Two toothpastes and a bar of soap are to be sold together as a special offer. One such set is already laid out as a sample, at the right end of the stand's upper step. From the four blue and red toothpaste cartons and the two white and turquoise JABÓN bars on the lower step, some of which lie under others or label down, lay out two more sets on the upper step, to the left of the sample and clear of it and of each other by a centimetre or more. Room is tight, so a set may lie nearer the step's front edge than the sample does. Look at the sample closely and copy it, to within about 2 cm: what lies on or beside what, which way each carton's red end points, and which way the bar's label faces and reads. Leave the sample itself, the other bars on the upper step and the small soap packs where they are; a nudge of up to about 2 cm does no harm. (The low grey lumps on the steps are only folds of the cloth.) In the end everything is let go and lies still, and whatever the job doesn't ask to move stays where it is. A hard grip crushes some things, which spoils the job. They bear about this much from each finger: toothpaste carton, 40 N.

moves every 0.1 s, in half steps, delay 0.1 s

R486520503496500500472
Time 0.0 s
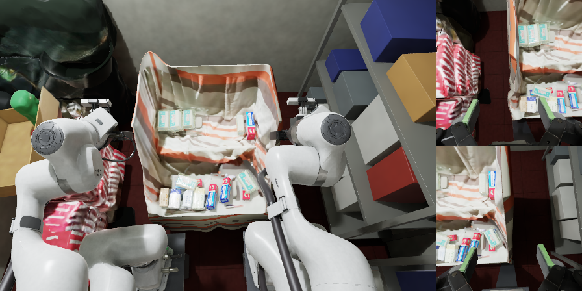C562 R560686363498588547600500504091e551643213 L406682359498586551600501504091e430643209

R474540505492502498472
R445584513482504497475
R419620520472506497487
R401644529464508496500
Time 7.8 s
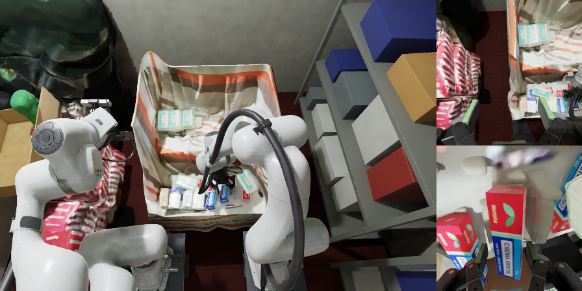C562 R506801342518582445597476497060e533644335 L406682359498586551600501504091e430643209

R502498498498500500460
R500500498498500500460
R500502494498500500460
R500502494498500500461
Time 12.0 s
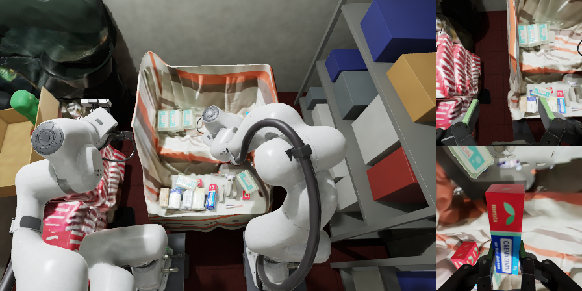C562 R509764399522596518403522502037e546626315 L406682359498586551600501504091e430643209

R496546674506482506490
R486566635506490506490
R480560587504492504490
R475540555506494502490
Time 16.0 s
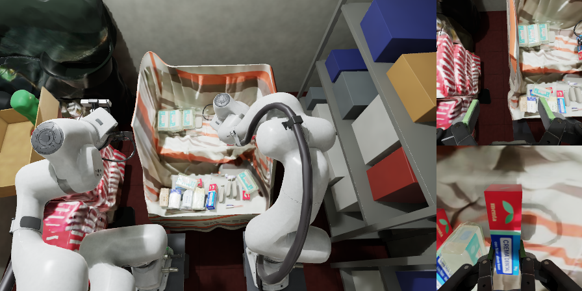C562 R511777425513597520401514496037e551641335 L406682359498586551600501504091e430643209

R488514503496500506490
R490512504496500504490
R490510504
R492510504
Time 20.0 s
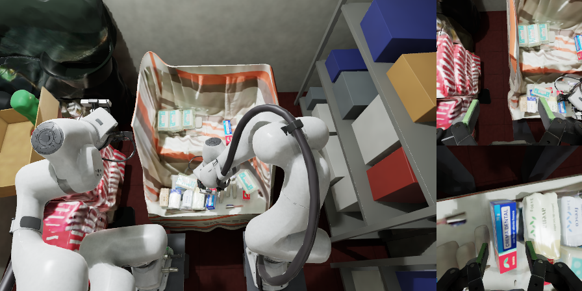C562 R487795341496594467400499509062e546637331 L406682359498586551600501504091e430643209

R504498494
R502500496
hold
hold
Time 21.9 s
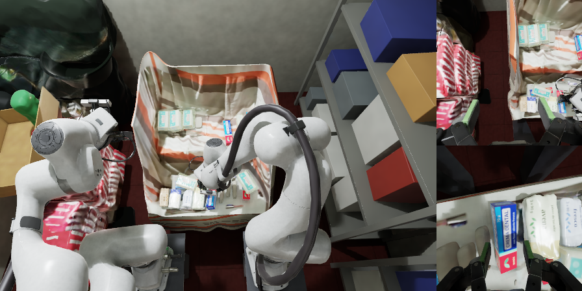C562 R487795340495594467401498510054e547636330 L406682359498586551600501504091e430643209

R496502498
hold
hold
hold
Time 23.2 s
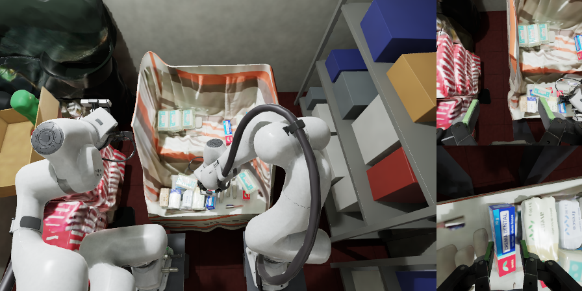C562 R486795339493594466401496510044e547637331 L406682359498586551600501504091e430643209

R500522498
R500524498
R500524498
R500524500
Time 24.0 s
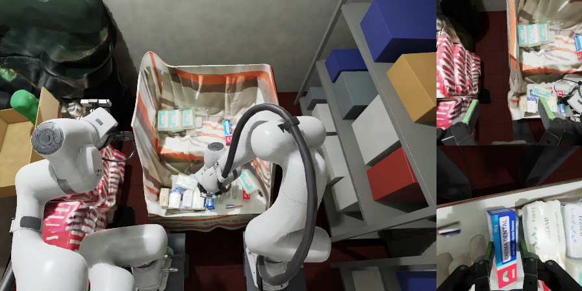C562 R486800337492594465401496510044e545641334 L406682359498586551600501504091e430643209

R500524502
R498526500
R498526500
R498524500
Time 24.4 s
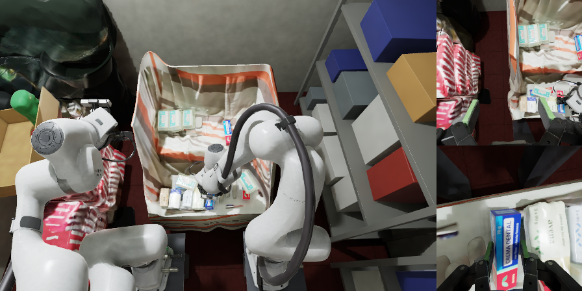C562 R486803336492594465401495510044e544642336 L406682359498586551600501504091e430643209

R502518502
R504514504
R504510506
R504510506
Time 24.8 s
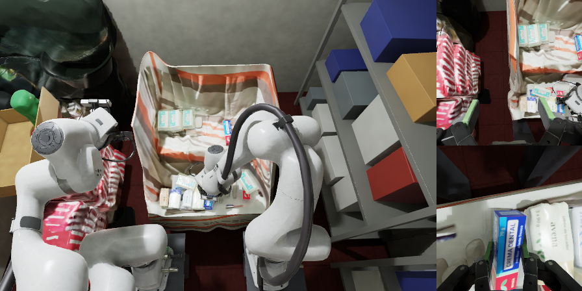C562 R486804336492594465401495510044e544643336 L406682359498586551600501504091e430643209

R504510504
R504508504
R504508502
R504508502
R502508500
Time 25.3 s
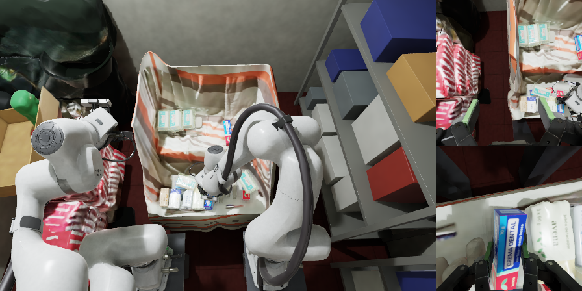C562 R486804336493594466401496510044e543643336 L406682359498586551600501504091e430643209

R502506500
R500500500
hold
hold
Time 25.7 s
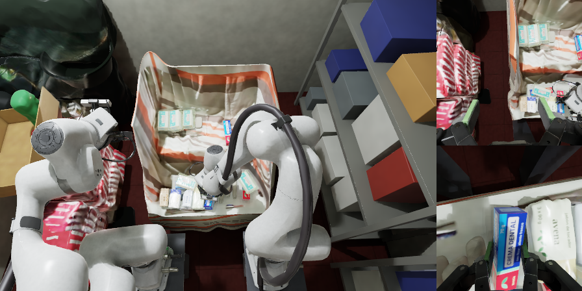C562 R486804337494594467401497510044e543644336 L406682359498586551600501504091e430643209

hold
R500500500500500500460
R500500500500500500460
R500500500500500500460
R500500500500500500460
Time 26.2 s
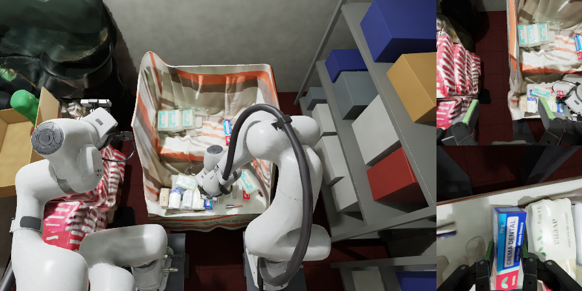C562 R486804337494594467401497510043e543643336 L406682359498586551600501504091e430643209

R500500500500500500460
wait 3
R500488500
R500476500
R500422504502516492490
R502368508501534484490
R503318522508570468490
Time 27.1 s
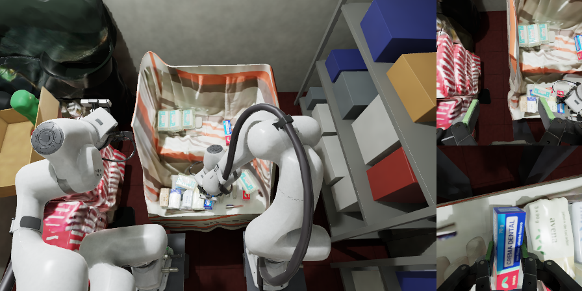C562 R484800337492594466402498517036e544639332 L406682359498586551600501504091e430643209

R520292533514600447465
R535310556517622435472
R541338572521628431480
R500500500500500500487
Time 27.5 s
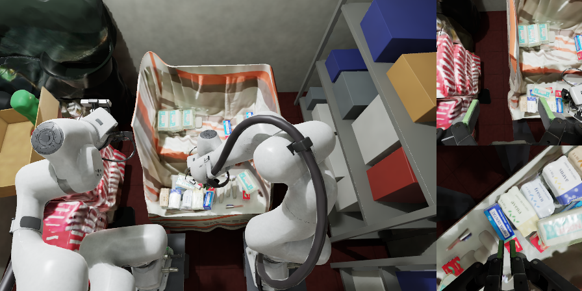C562 R482778345497596472421515560010e543626316 L406682359498586551600501504091e430643209

R500500500500500500494
R497530476490482510500
R499530480490488510500
R502520490494494506500
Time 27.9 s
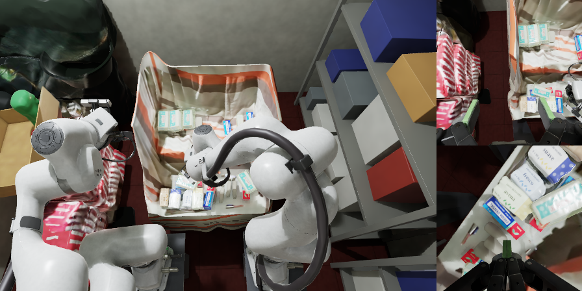C562 R482774347501597474429518568000e541623309 L406682359498586551600501504091e430643209

R504508498498496504500
R504502502
R504498504
R504498502
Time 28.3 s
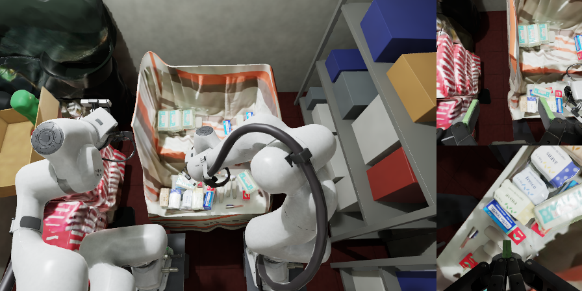C562 R482775347500596473428518567000e541624311 L406682359498586551600501504091e430643209

R504498502
R506498500
R504498500
R504498498
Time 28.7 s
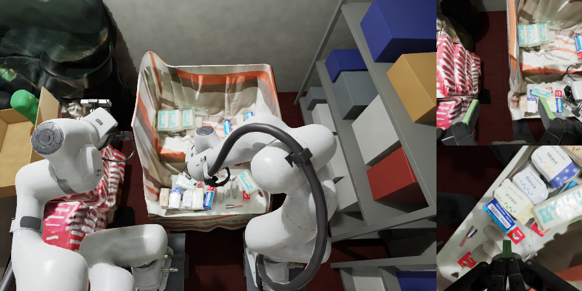C562 R483775347499596474427518566000e541624311 L406682359498586551600501504091e430643209

R502498498
R502498496
R502498496
R522504509500516494540
R543508522499534488540
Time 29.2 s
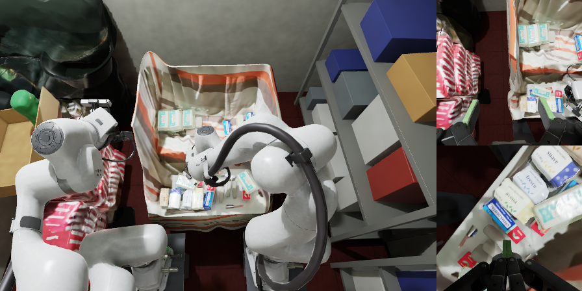C562 R483775347499596473427518566002e542624311 L406682359498586551600501504091e430643209

R578518542499576472540
R605526557498610460540
R617532563500632448540
R615534565499644442540
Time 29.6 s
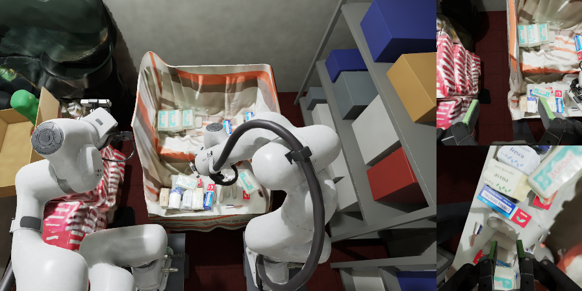C562 R497779355501596473468526591044e543625313 L406682359498586551600501504091e430643209

R609540559499648438532
R605546555499650438522
R608568545501650436512
R614588537503648436500
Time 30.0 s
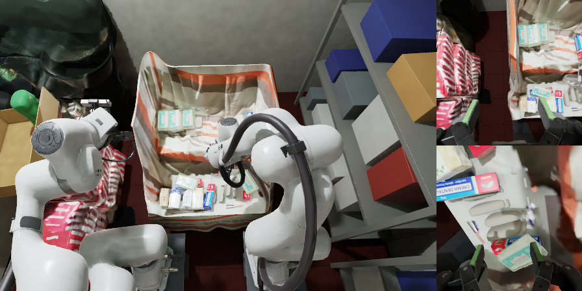C562 R515783364506596472547521586076e544627317 L406682359498586551600501504091e430643209

R593594518502612448500
R568596505500578462500
R536572502499542476500
R516548503499522484500
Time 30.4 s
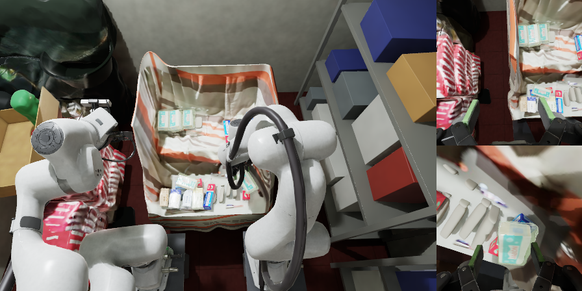C562 R528794364511594468584508553076e543632324 L406682359498586551600501504091e430643209

R504526508500510490500
R503516512500504492500
R502512510500502492500
R504512508500502492500
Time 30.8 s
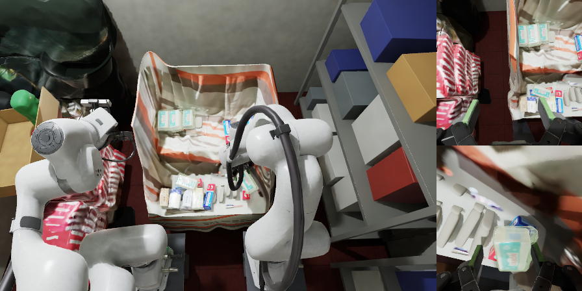C562 R528796365511594468586507550076e543634327 L406682359498586551600501504091e430643209

R504512504500502494500
R504510502
R504506500
R504502500
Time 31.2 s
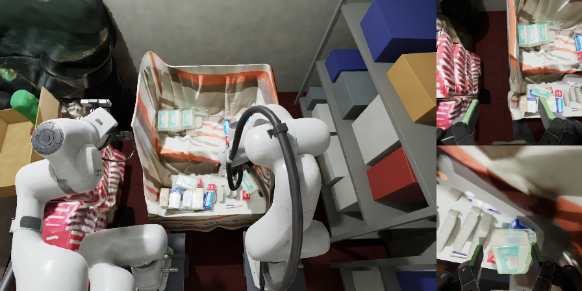C562 R528798365513594468587504549076e542635328 L406682359498586551600501504091e430643209

hold
hold
R500496498
R500496498
R500496498
R500496498
R500496498
R500496498
R500496498
R500496498
R500496498
R500496500
R500496500
R500496500
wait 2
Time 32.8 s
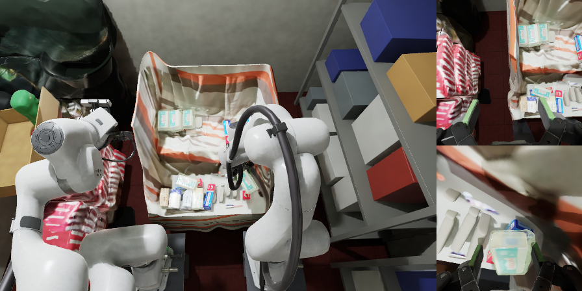C562 R529798366514594468587504549076e542636329 L406682359498586551600501504091e430643209

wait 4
R504506496500496500500
R506510494500492500500
R508512492500490500500
R508518490500492502500
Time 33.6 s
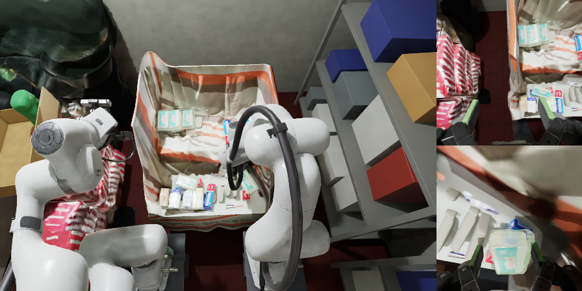C562 R529798365515594468586504551076e542636329 L406682359498586551600501504091e430643209

R508524490
R506526492
R504528496
R504528498
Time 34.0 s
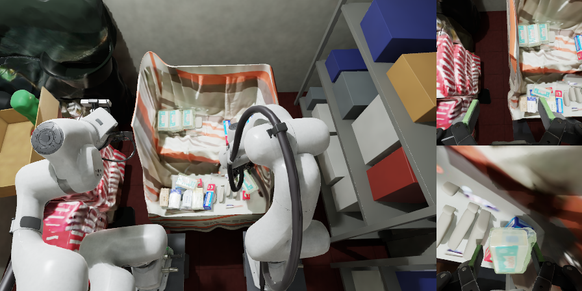C562 R530798364516593467585504552076e542636329 L406682359498586551600501504091e430643209

R504526502
R502524504
R502522504
R502522504
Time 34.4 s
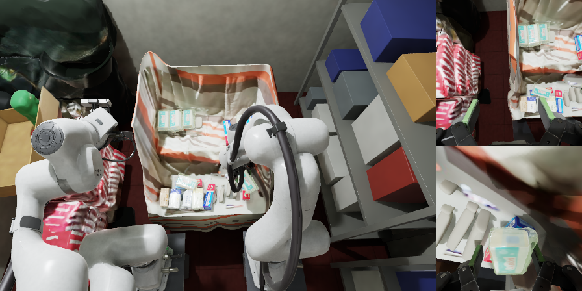C562 R530799363516593467585504553076e542636329 L406682359498586551600501504091e430643209

R502522504
R502520502
R504514504
R504510504
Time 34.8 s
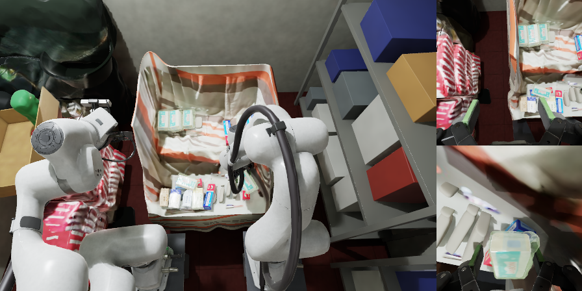C562 R529801363514594468585505553076e542637330 L406682359498586551600501504091e430643209

R506504506
R506502506
R506502506
R506502506502500500460
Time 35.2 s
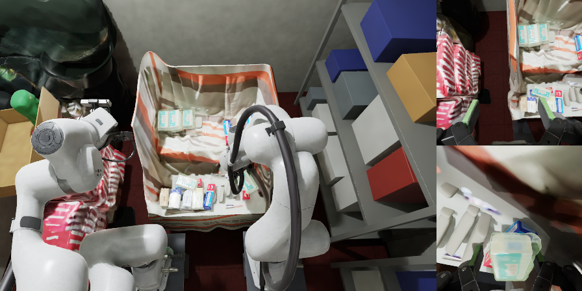C562 R529801363514594468585505553076e542637330 L406682359498586551600501504091e430643209

R506502506502500500460
R504502506500500500460
R508504500500502498460
R504506496498502498460
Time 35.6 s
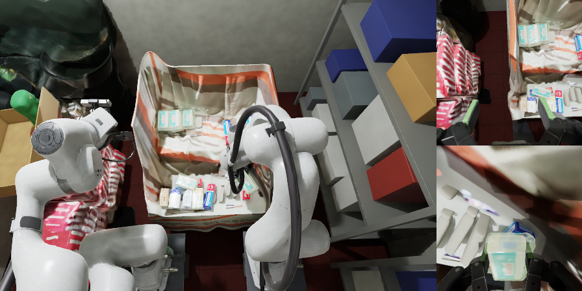C562 R530800364514594470584504554053e541637330 L406682359498586551600501504091e430643209

R502506494498500498460
R500506494498500498460
R500506494
R500506494
R500506494
R500506494
R500506494
R500494496 L500500500500500500472
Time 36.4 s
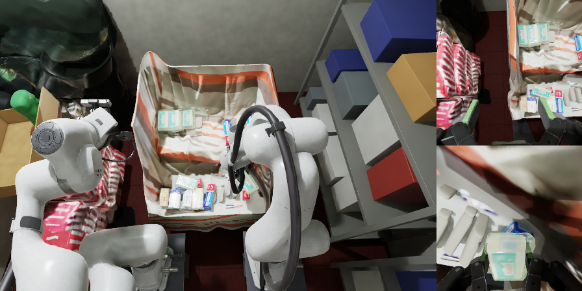C562 R530800364515594470584504554053e541637330 L406682359498586551600501504091e430643209

R498484496 L500500500500500500472
R492432498 L518508509496494492476
R486380503 L537516516489486484486
R478324507500504500490 L584534538472464463500
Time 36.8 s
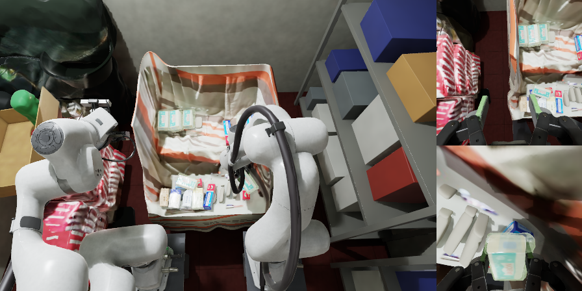C562 R530799365515594470584504554053e542635328 L407682359498586551600500505065e430642210

R471280511502506502490 L623548556455446444500
R459262518522530507490 L648558571433426431500
R453260518541552512490 L658562585418412424500
R441274523557578523490 L654562591405402428500
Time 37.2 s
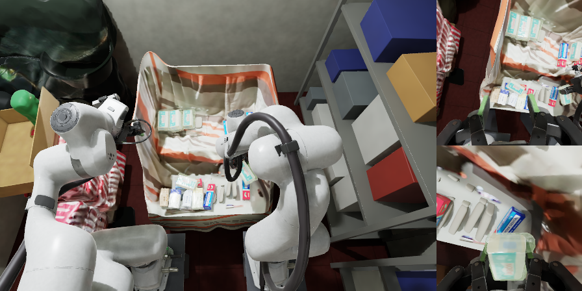C562 R524771373510597477589502545053e543623308 L426689363513594532588474540063e431630225

R437286521564596531490 L651560595395400433500
R426304536566608543490 L647558595387398443500
R418316546567614553490 L643554595382400452500
R410326554557610563490 L645554595374404464500
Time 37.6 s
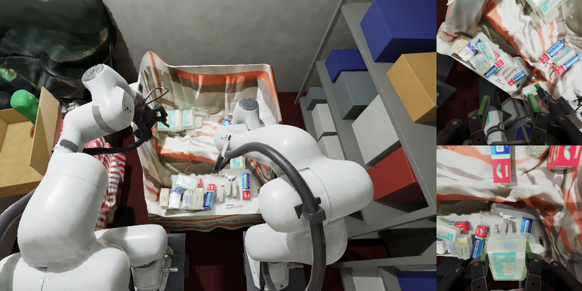C562 R516746381490599505599510505053e545615284 L446697372534594500552481583063e429617253

R407334558549604570490 L649552595369408472500
R418360548537580560490 L653552597373420482500
R432384539524560551490 L653550599377432490500
R451420520514538533490 L628540584404452495500
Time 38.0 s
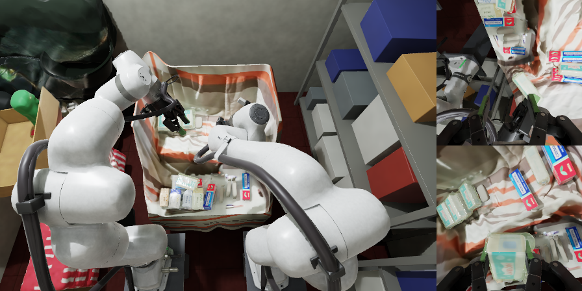C562 R503722393470586542581546464053e547615269 L471707384557574463505541591063e426619293

R464446510507524524490 L603528571428468497500
R474462503503514516490 L562510547456482498500
R478472499503508512490 L531490529476492499500
R480474497502504508490 L513480515488496499500
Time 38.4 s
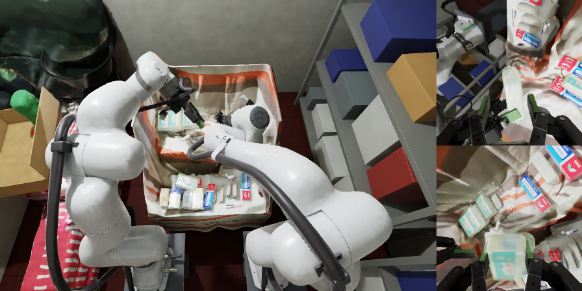C562 R501718395469583547575552458053e548615267 L483714392563561451494566575063e425627314

R478476495502504508490 L506476508494498498500
R478476495500502508490 L504478504
R478476495500502508490 L504484502
R482478495500502506490 L504488502
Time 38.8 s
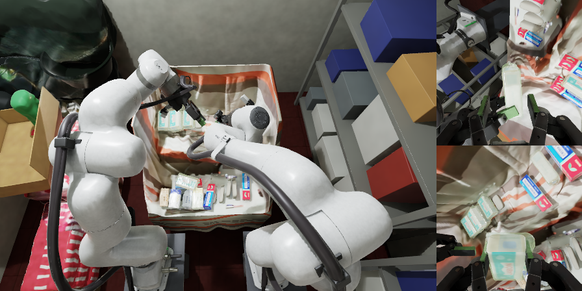C562 R500717395468582547574553458053e548615267 L483712393563560451494567574063e425628315

R486484495 L502494502
R492492494
R498498494
R502504496
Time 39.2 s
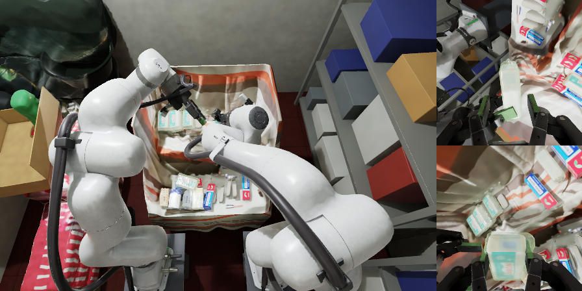C562 R498714395467581549572555458053e548615265 L484711393563559450494568573063e425628316

R504506498
R504506498
R506504500
R504502500
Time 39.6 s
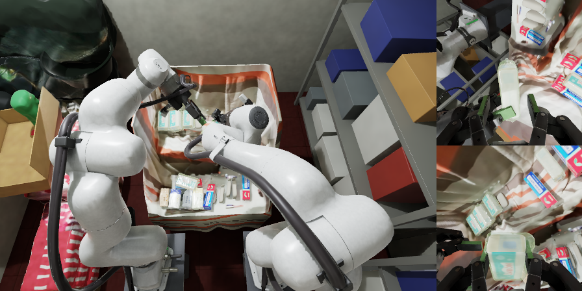C562 R498715394466581548572555457053e548615265 L483711393563559450494568573063e425629316

hold
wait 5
L510506496500500502500
L518510493498498502500
L531522485496496506500
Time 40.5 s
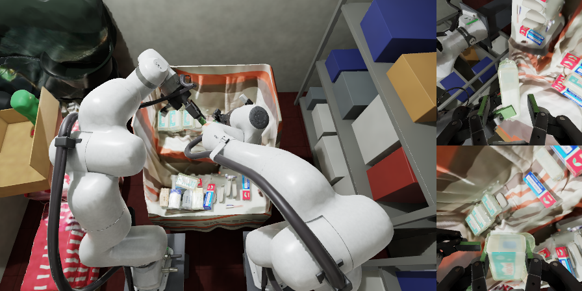C562 R498715394467581547572555457053e548615265 L484711393563559450494568573063e425629316

L541534478494494508500
L543540476496494508500
L543542476498496506500
L531536481500496506500
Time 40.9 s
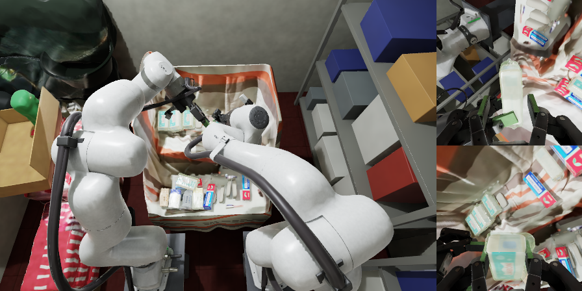C562 R498715394467581547572555457053e548615265 L489714389562558448493571570063e426629316

L521528487502496504500
L512520493502494504500
L506516498504494504500
L504512500504496504500
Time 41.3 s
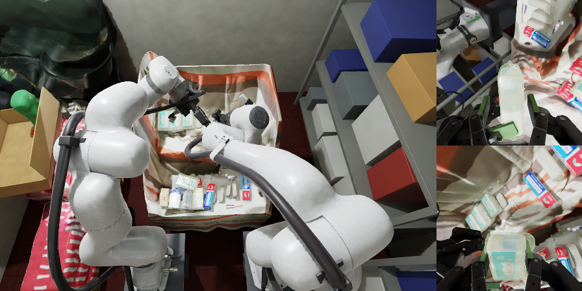C562 R498715394467581547572555457053e548615265 L491716388562558448493571570063e427629316

L504510500504496504500
L504510500504496504500
L504510500504496504500
L504508498
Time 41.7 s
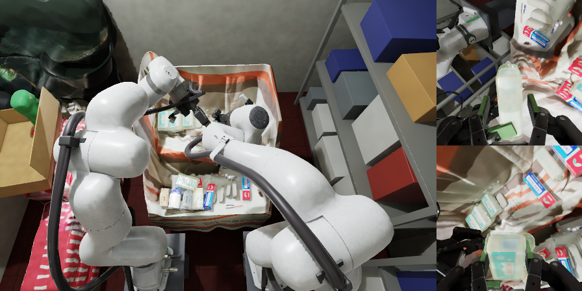C562 R498715394467581547572555457053e548615265 L491717389563559449492571570063e427628316

L504504494
L502500494
L500496496
L498496498
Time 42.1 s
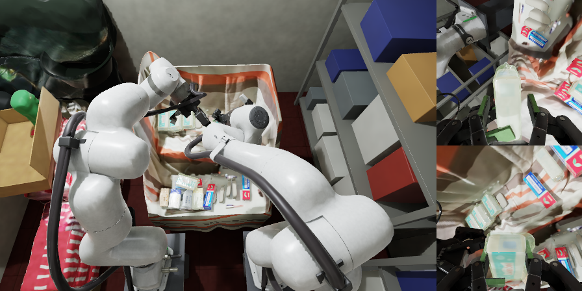C562 R498715394467581547572554457053e548615265 L492718388562560450490570571063e428628315

hold
hold
L498502502
L498502502
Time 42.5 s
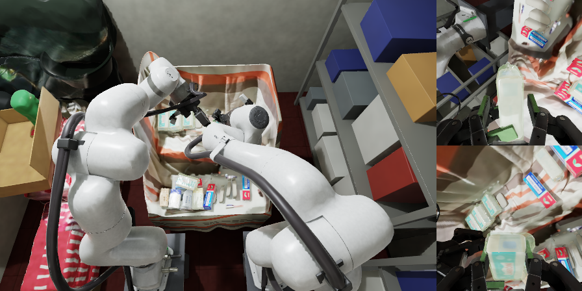C562 R498715394467581547572554457053e548615265 L492717388562560450490570571063e428627314

hold
L500502502500500500460
L502500502500500500460
L502502502500500500460
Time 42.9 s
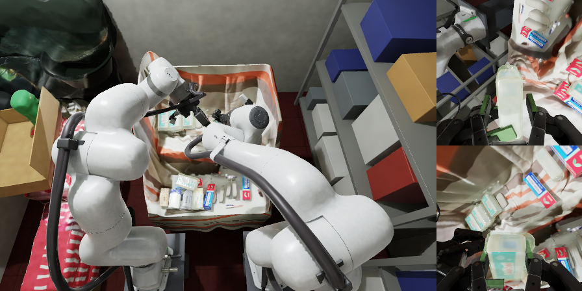C562 R498715394467581547572554457053e548615265 L492717388562560450489570571049e428627314

L502502502500500500460
L500502500500500500461
L502500496498502498466
L502500496498502498466
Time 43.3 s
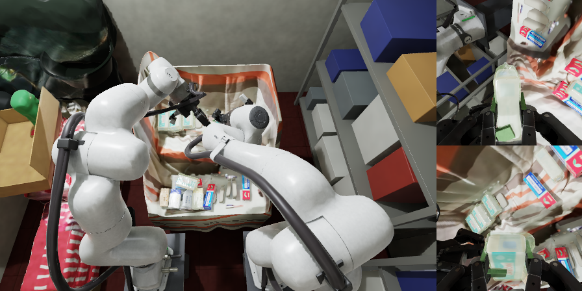C562 R498715394467581548572554457053e548615265 L492718388563561451489569571034e428627314

L502500496498502498466
hold
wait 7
R498498502502500500517 L500496500
R498498502502500500517 L500496500
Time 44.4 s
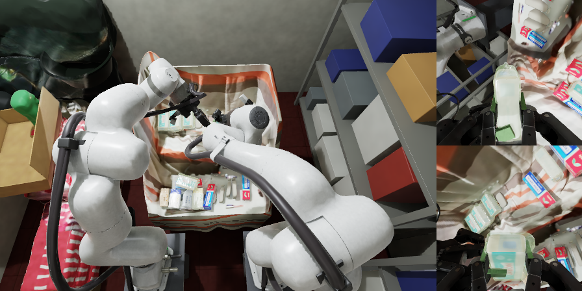C562 R498715394467582547572554457053e548615264 L492718388563560450489570571034e428628314

R508480492502500500517 L500496500
R515462479502500500510 L500498504
R539484440496496494500 L499506518
R561514401489492486500 L499512526
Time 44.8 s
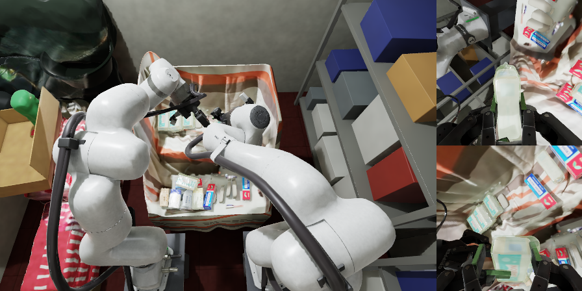C562 R499712394467581548573555458070e549616261 L492718387562559449491571570034e428628315

R573576382481480473500 L502534550538522498490
R576624376472472461500 L505552570572546495490
R571658385464460452500 L506564582600572497490
R565676395459452446500 L506564580614588503490
